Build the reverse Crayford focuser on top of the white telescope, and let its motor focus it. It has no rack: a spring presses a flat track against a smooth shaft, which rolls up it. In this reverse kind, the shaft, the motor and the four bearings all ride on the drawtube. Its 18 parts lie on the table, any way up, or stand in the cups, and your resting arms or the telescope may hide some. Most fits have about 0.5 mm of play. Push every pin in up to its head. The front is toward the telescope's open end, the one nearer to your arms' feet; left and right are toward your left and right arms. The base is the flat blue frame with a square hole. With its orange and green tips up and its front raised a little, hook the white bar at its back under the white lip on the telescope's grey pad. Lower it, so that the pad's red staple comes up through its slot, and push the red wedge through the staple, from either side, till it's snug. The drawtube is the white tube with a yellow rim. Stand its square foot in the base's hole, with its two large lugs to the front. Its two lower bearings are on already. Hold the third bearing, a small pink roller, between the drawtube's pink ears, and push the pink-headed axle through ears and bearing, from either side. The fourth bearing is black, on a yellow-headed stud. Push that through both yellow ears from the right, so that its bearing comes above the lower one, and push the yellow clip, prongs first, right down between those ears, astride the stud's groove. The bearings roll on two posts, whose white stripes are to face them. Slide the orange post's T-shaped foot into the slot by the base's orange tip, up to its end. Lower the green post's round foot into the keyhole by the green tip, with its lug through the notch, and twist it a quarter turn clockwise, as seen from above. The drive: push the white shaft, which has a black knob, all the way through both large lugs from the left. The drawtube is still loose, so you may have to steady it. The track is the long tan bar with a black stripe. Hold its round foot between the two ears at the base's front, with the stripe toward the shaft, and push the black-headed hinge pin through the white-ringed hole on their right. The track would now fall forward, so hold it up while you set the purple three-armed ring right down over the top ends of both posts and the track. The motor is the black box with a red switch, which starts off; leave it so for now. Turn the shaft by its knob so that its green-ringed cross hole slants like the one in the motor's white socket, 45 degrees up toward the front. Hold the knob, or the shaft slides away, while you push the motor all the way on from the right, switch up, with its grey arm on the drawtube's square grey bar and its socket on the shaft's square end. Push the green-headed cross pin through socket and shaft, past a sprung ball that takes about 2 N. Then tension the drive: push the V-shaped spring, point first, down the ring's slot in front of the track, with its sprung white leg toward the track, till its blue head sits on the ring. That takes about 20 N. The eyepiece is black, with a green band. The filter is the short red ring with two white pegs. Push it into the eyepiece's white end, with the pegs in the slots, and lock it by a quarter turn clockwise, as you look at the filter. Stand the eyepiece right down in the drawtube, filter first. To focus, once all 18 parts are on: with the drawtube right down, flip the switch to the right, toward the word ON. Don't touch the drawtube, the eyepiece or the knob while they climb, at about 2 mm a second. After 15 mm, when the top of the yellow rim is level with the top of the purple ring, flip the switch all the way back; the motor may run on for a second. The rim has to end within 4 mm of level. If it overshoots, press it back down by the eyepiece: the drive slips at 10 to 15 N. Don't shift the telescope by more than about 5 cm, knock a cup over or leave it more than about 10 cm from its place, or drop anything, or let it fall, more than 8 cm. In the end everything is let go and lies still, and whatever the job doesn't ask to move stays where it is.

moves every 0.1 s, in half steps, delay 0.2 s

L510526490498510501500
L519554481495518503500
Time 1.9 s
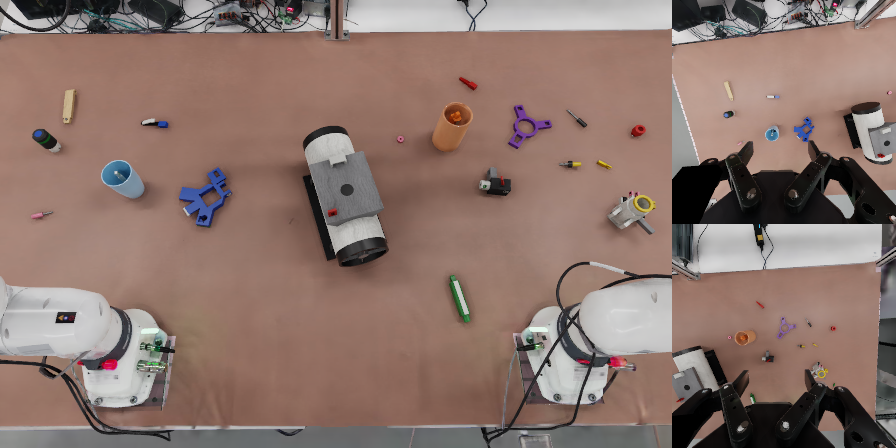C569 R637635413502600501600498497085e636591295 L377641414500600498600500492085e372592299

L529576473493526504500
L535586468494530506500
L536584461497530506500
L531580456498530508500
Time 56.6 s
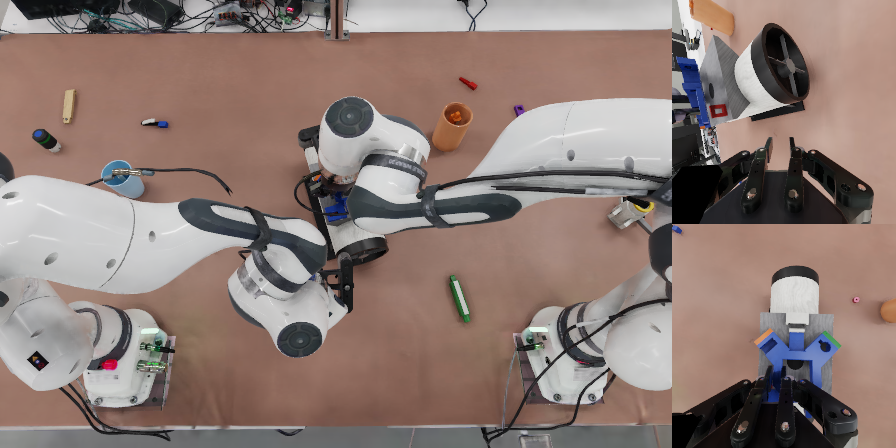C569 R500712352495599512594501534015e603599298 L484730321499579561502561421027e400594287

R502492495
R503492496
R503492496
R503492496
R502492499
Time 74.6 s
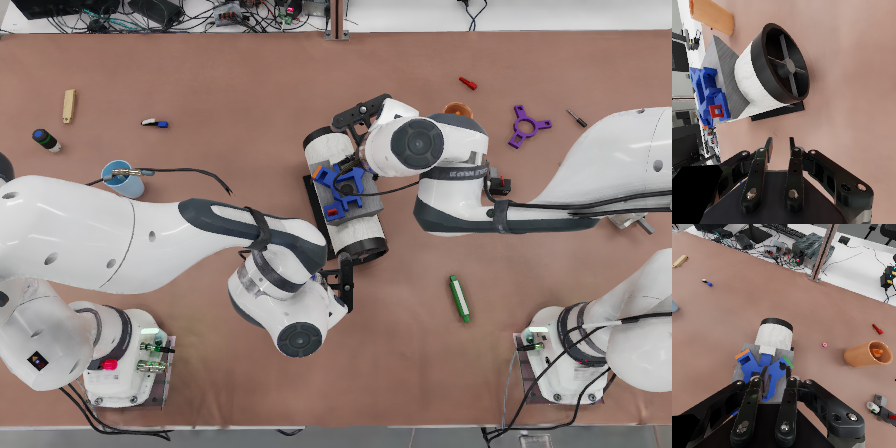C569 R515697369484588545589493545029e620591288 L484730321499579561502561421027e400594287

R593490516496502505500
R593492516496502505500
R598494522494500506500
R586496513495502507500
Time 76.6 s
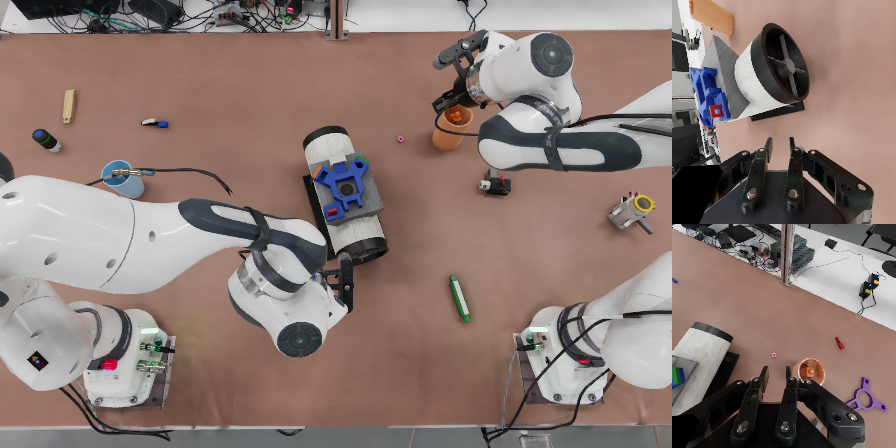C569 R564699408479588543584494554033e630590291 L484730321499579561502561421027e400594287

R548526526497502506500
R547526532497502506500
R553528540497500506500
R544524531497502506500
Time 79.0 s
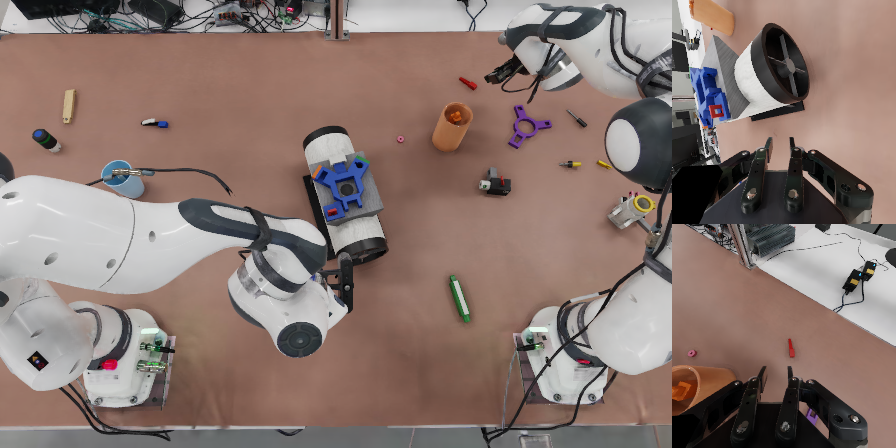C569 R610728451472588539576496564034e617610328 L484730321499579561502561421027e400594287

R509538534498500510500
R501532527500502509500
R493526522500502509500
R492520515500502509500
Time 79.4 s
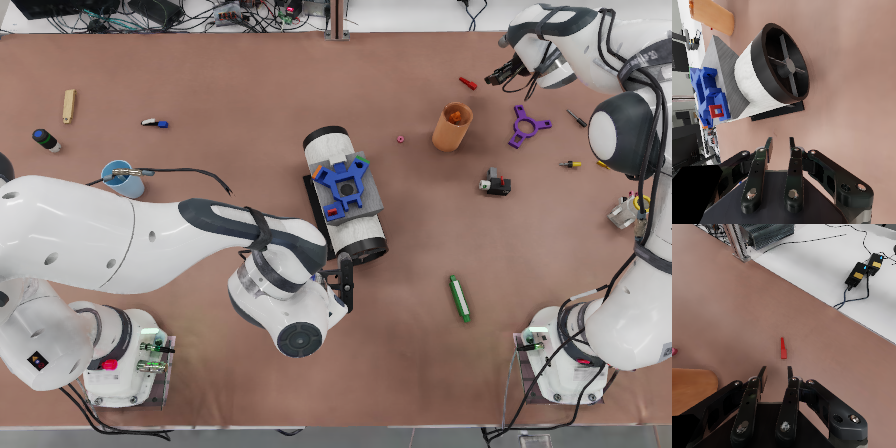C569 R613738458470588537575497566034e618618336 L484730321499579561502561421027e400594287

R490514512500502509500
R493506508500502509500
R495502507500502509500
R494500506500502509500
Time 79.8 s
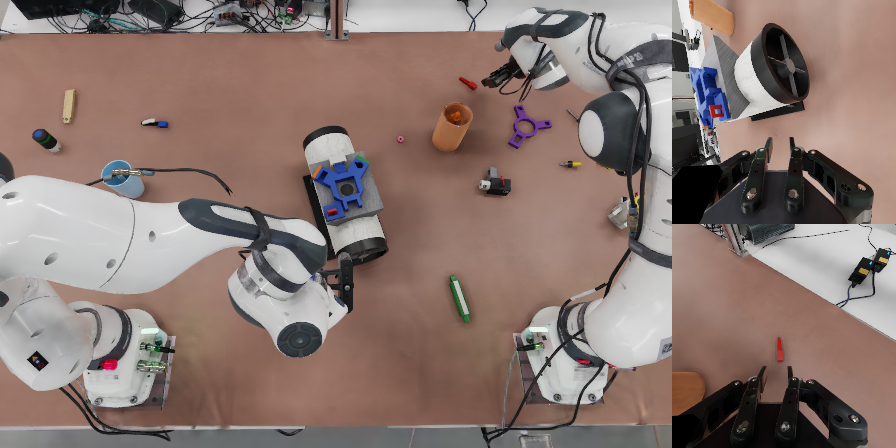C569 R613743461470588537574497568034e618622340 L484730321499579561502561421027e400594287

R494498506500504509500
R493500504498504510500
R492496502498504510500
R493490499500504509500
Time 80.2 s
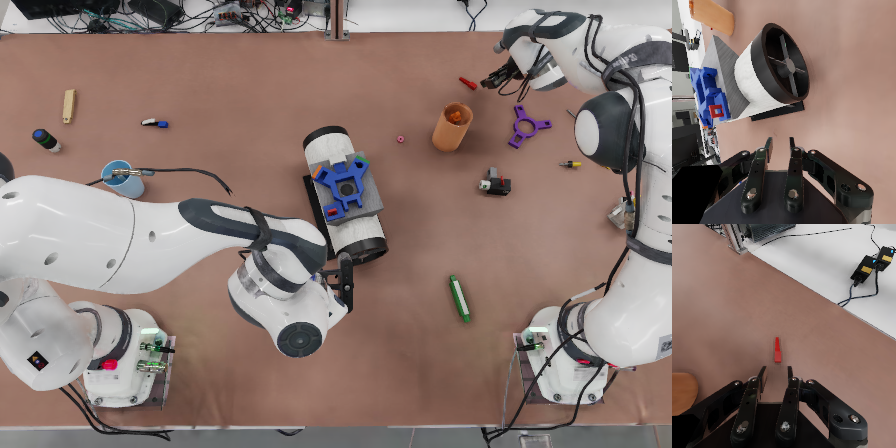C569 R614746462469588537573497568034e618624342 L484730321499579561502561421027e400594287

R493486499500504509500
R492482498499504507500
R491480496499504507500
R493482495499504507500
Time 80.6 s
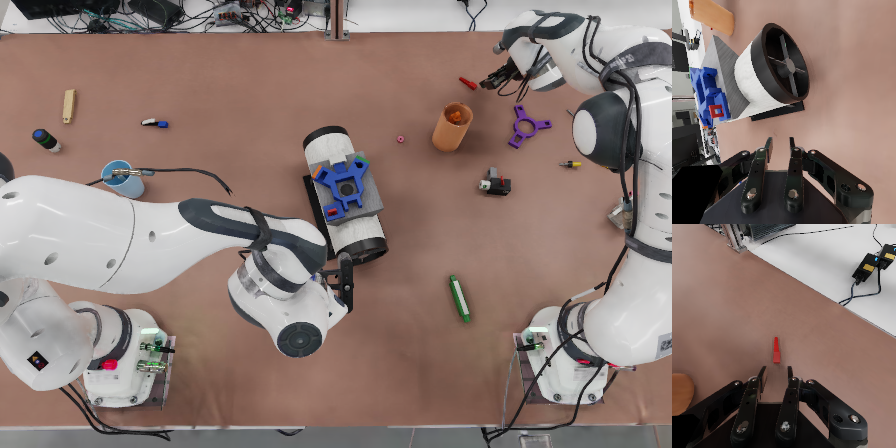C569 R614747463469588537573498568034e619626343 L484730321499579561502561421027e400594287

R494482494499504507500
R498484492498504505500
R500486491
R500488491
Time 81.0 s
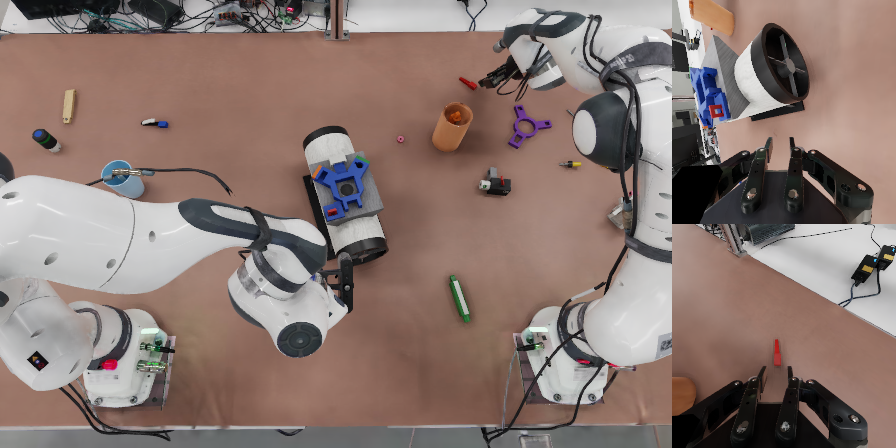C569 R613746463467587537574500567034e619626343 L484730321499579561502561421027e400594287

R500492491
R501498488
R501502488
R500504491
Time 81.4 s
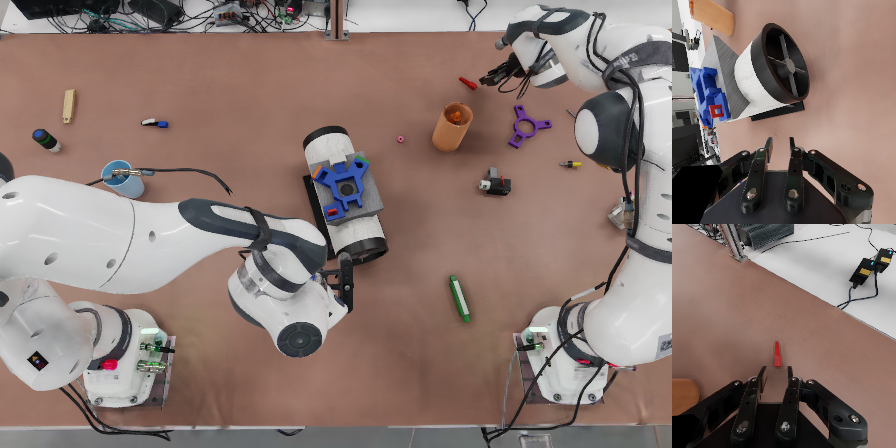C569 R613745464466586537574500567034e619625342 L484730321499579561502561421027e400594287

R499502494
hold
hold
hold
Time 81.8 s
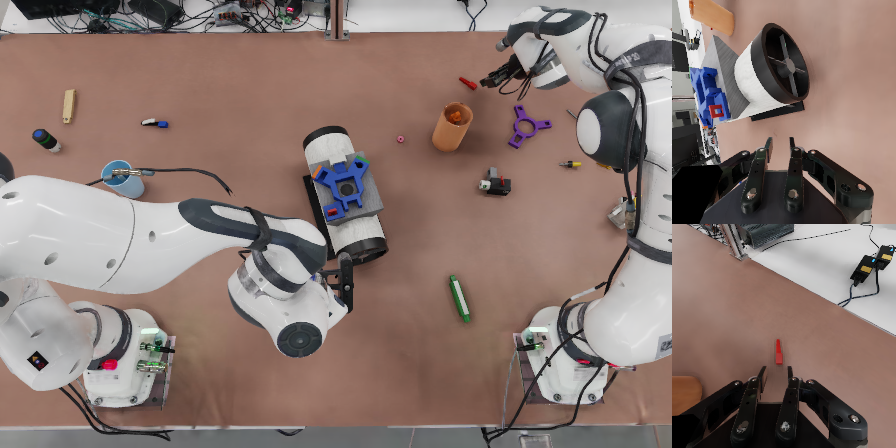C569 R613745462466587537574501567034e619624342 L484730321499579561502561421027e400594287

hold
hold
hold
hold
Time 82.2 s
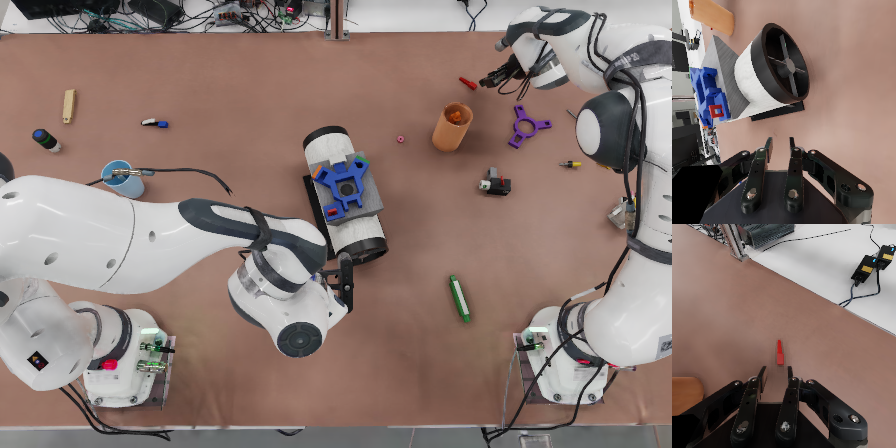C569 R612745462466587537574501567034e619624342 L484730321499579561502561421027e400594287

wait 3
R495522507
R490540510
R487552514
R487556518
R488554524
R487546532
R489538535
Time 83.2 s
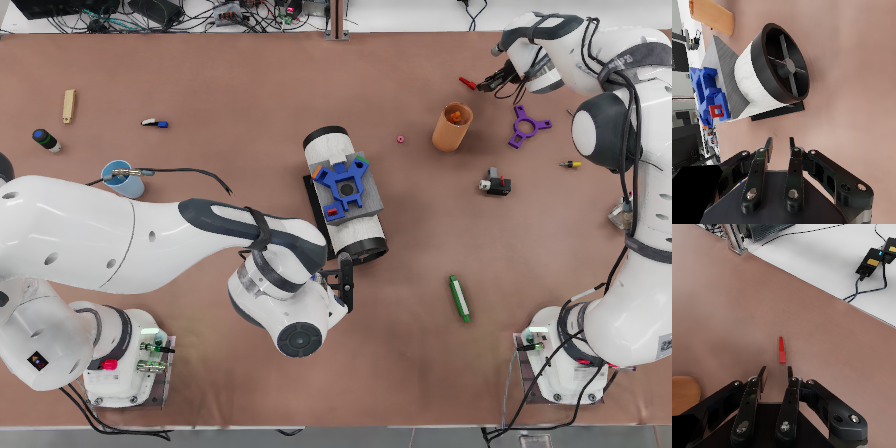C569 R611749461467587536575501567034e618626343 L484730321499579561502561421027e400594287

R490534537
R491530534
R491530534
R490530532
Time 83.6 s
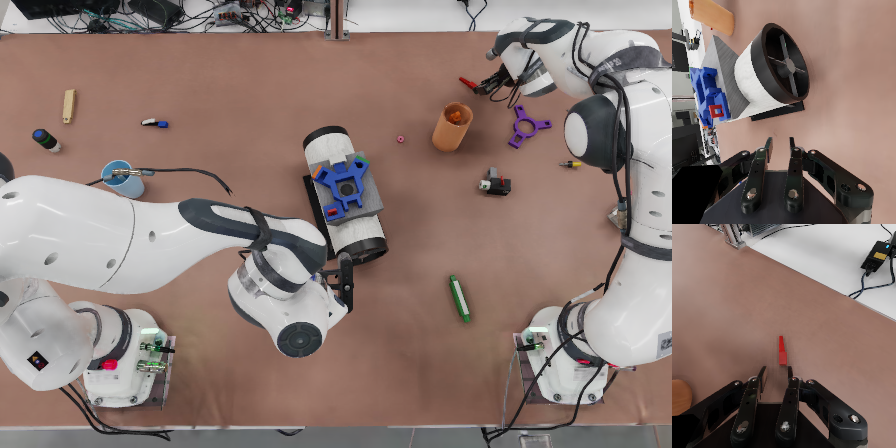C569 R610753462467588535574501567034e617629345 L484730321499579561502561421027e400594287

R492528532
R495524530
R496520527
R498516526
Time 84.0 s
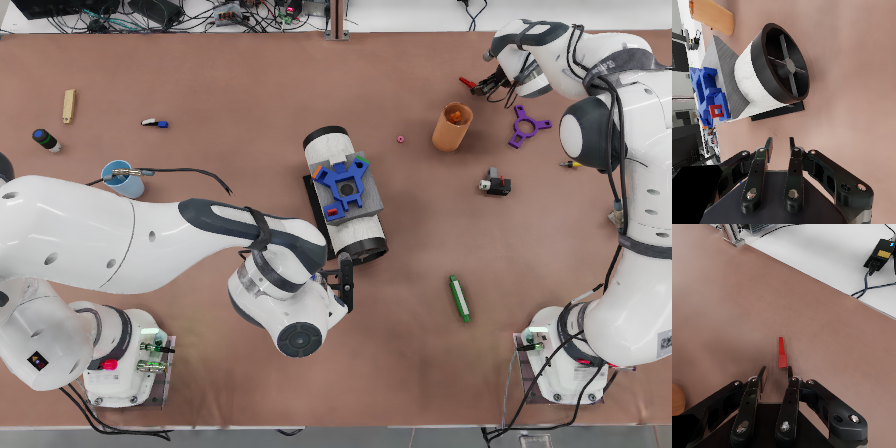C569 R609755463467588535574501567034e617631346 L484730321499579561502561421027e400594287

R497514524
R500512521
R501510515
R500506509
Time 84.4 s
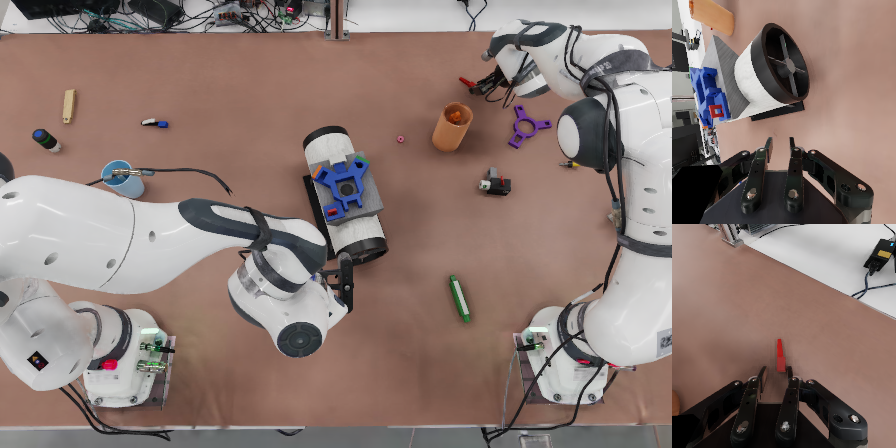C569 R608757465467587536575501567034e617633347 L484730321499579561502561421027e400594287

R500502504
hold
R498496496
R498496496
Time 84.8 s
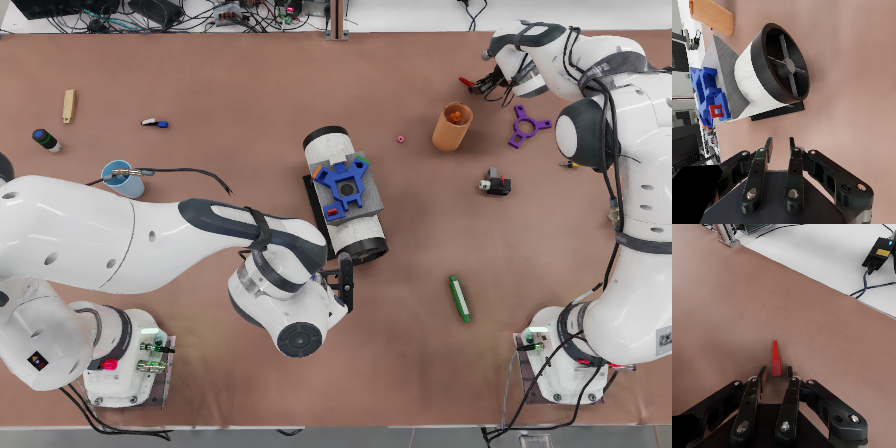C569 R609758467466587537575501566034e617635348 L484730321499579561502561421027e400594287

R500496496
R500496496
R500496496
R500496496
